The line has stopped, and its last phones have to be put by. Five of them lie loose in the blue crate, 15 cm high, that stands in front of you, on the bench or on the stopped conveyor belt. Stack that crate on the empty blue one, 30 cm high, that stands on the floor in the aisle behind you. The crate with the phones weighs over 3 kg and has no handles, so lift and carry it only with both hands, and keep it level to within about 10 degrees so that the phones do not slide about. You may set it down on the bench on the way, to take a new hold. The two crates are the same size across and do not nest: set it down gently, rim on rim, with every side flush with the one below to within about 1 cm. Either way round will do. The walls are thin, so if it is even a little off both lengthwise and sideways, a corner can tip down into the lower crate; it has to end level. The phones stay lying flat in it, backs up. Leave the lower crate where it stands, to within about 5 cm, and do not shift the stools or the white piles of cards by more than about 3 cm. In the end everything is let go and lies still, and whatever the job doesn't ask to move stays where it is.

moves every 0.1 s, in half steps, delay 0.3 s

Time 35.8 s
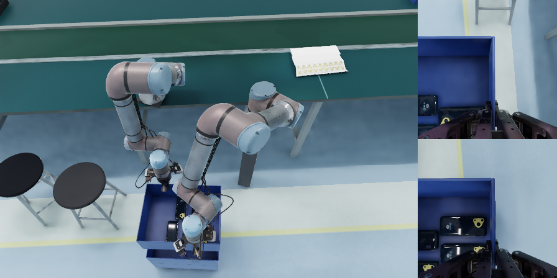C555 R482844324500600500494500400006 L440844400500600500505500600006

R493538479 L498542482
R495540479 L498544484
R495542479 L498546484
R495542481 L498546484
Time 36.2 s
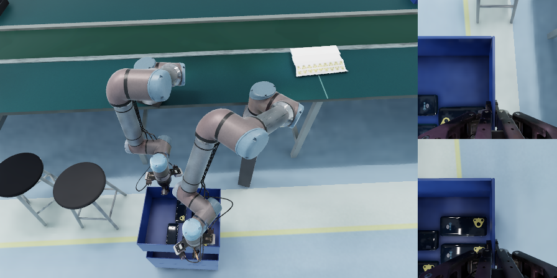C555 R481849322500600500494500400006 L440848398501600500505500600006

R495542481 L496544484
R494536483 L497538486
R494534485 L497536488
R495530487 L498534490
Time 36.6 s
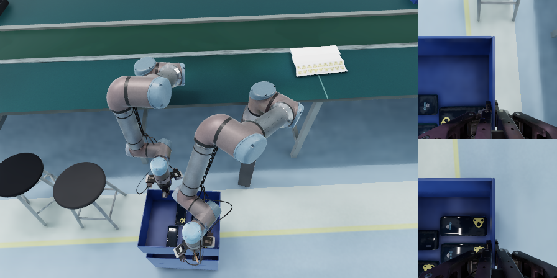C555 R481854320500600500494500400006 L439854396501600500505500600006

R497528486 L500532490
R497526488 L500530492
R497524488 L500528492
R498522490 L501526494
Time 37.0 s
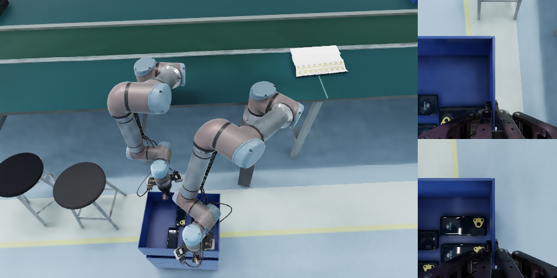C555 R481859319500600500494500400006 L439859395501600500505500600006

R498520490 L501522494
R498518490 L499520494
R496516491 L499518494
R496514491 L499516494
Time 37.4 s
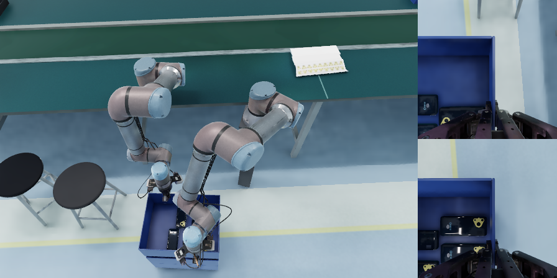C555 R481862319500600500494500400006 L439862395501600500505500600006

R496512491 L499514494
R498510490 L499512494
R498508490 L501512494
R498506492 L501510496
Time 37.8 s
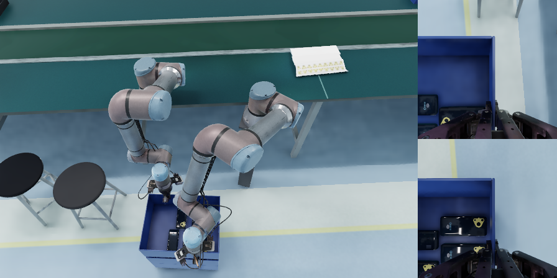C555 R481865319500600500494500400006 L439865395501600500505500600006

R498506492 L501510496
R498504492 L501508496
R496504493 L501508496
R496504491 L501508496
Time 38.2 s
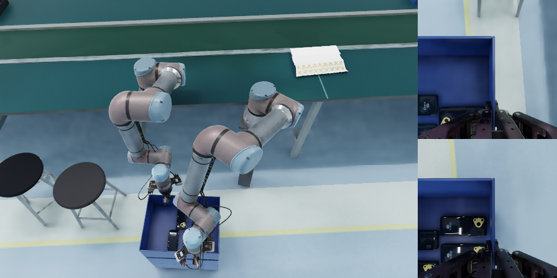C555 R481866318500600500494500400006 L439866395501600500505500600006

R496504491 L501506496
R496504491 L499506496
R498504490 L499506496
R498504492 L499506496
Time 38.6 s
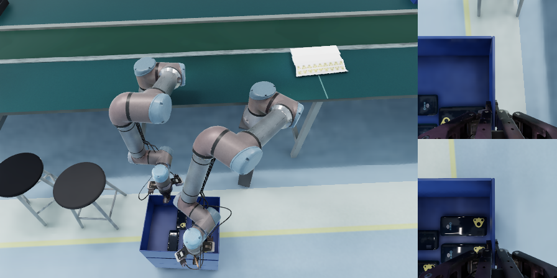C555 R481867318500600500494500400006 L439867395501600500505500600006

R498504492 L501508496
R498504492 L501508496
R498502492 L501506496
R498500492 L501504496
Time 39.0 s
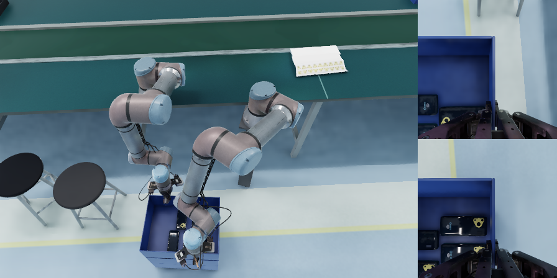C555 R481868318500600500494500400006 L439868394501600499505500600006

R496500493 L499502496
R496498493 L499500496
R496498493 L499500496
R498496492
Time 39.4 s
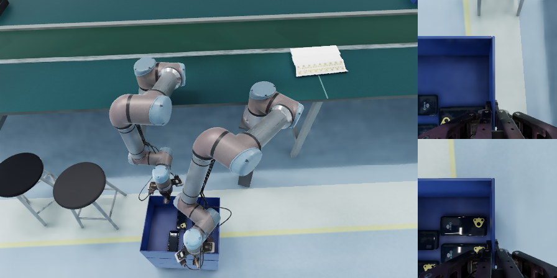C555 R481869318500600500494500400006 L439869394501600500505500600006

R499498494
hold
hold
hold
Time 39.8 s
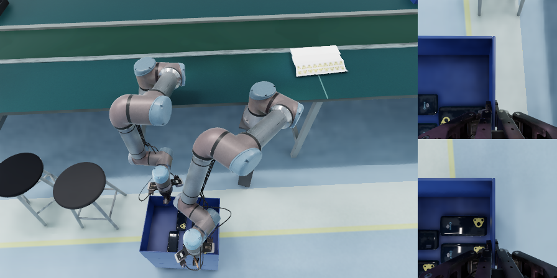C555 R480869318500600500494500400006 L439869394501600499505501600006

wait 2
R503502503
R503504503501500498494 L501502504
R503504505 L499504506
R504506507 L499504506501502498495
R504508507 L499506506
R504508507 L499506506
R504508507 L499506506
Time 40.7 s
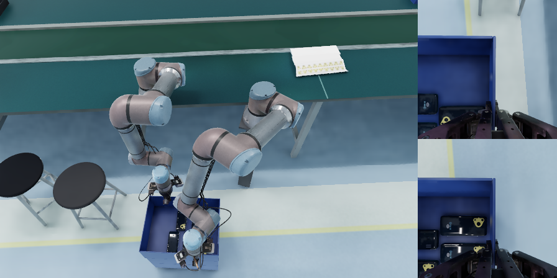C555 R480869317500600500494500400006 L439869394501600499505501600006

R503506505 L499504506
R503506505 L499504506
R503504503 L499502504
R501504504 L499502504
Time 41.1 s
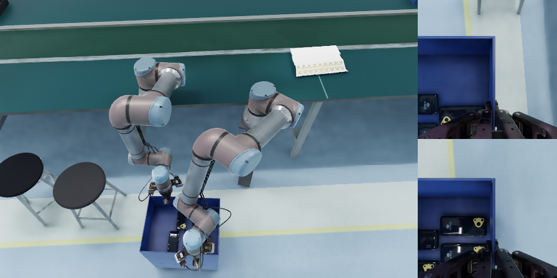C555 R480870318500600500494500400006 L439870394502600499506501600006

R501504504 L499502504
R501504504 L499502504
R501504504 L499504504
R501504504 L499504502
L499504502
R500502502 L499504502
R500502502 L499502504
R500502502 L499502504
R500504502 L499502504
R501504504 L499502504
R501504504 L499504504
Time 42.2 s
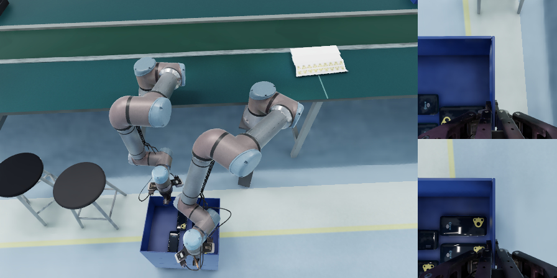C555 R480871318501600500494500400006 L439871394502600499506501600006

R503504503 L499504504
R500500500 L500500500
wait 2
R500500502 L500498500
R501500504 L500496502
R501500506 L500494502
R501500506 L500494502
R501500506500500500538 L500494502500500500539
R501500506500500500538 L500494502500500500539
R501498506500500500538 L500496502500500500539
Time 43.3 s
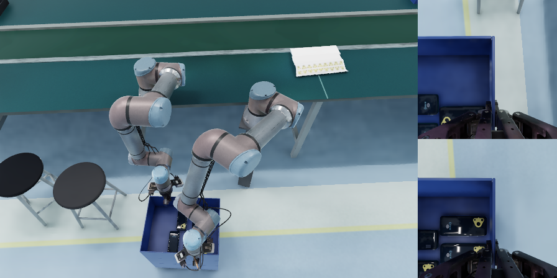C555 R480871318501600500494500400006 L439871394502600499506501600006

R501498506500500500538 L500496502500500500539
R502484508502500500540 L500482500500500500540
R502470508502500500540 L500466500500500500538
R501436506502500500540 L500432500500500500540
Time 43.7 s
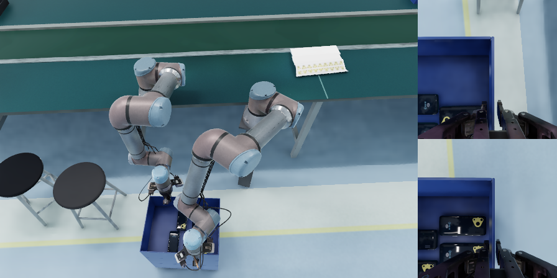C555 R480871318500600499494499400021 L439870394502600499506501600026

R501408506502500500540 L500404500500500500540
R501380504502500500537 L500376500500500500530
R501360504500500500525 L500358500500500500517
R501364504500500500510 L500362502
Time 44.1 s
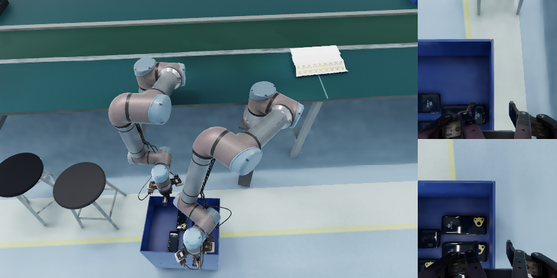C555 R481867318500600500494500400056 L439867394502600499506501600064

R501372504 L500370502
R501408504 L500406502
R501440504 L500438502
R501468504 L500466502
